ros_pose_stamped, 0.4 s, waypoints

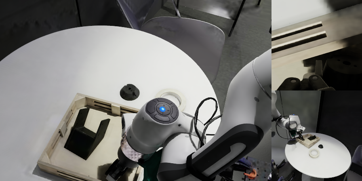R 550 93 28, 31 8 -95, 28 94 17, 54. Camera 385 450 884, 19 -61 -77, -95 -30 0
pose: {position: {x: 0.5503, y: 0.0928, z: 0.0285}, orientation: {x: 0.156, y: 0.974, z: 0.065, w: 0.151}}
gripper: {position: 0.0541}

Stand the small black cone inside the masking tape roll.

pose: {position: {x: 0.5383, y: 0.0902, z: 0.1033}, orientation: {x: 0.158, y: 0.974, z: 0.062, w: 0.148}}
gripper: {position: 0.0134}
